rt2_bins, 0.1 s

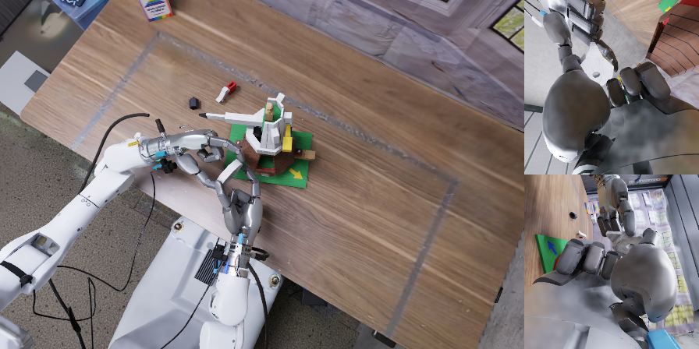R 424 14 219, 40 84 37, -82 14 56, 66, tips -45 -130 239, -45 -213 240, -13 -152 139, 9 -147 136, 26 -157 126. L 433 18 219, -23 -97 -10, 95 -24 19, 67, tips -43 121 242, -44 202 241, -12 143 142, 9 141 144, 23 151 131. Camera 318 -134 956, 20 11 -97, 48 -88 0

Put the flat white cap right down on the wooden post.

0 128 128 128 128 128 128 175 128 128 128 128 128 128 128 128 128 128 128 128 128 128 128 128 128 128 128 128 128 189 128 128 128 128 128 128 128 128 128 128 128 128 128 128 128
